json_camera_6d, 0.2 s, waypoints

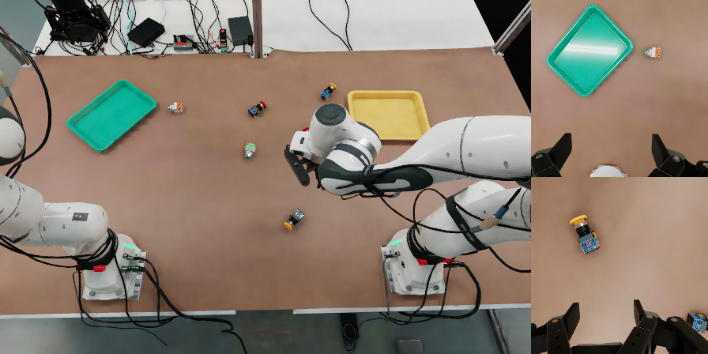R 165 3 1030, 3 42 91, -45 -80 39, 66. L -513 -395 903, -4 49 87, 99 -7 8, 89. Camera 1117, -1 -44 -90
{"right": {"position": [0.165, 0.003, 1.030], "rotation": [-0.894, 0.417, -0.164, -0.447, -0.805, 0.391], "gripper": 0.066}, "left": {"position": [-0.513, -0.395, 0.903], "rotation": [-0.100, -0.871, 0.480, 0.994, -0.070, 0.080], "gripper": 0.089}}

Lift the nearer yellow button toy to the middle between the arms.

{"right": {"position": [0.129, 0.098, 1.079], "rotation": [-0.791, 0.553, -0.261, -0.612, -0.709, 0.351], "gripper": 0.066}, "left": {"position": [-0.513, -0.395, 0.903], "rotation": [-0.100, -0.871, 0.480, 0.994, -0.070, 0.080], "gripper": 0.089}}
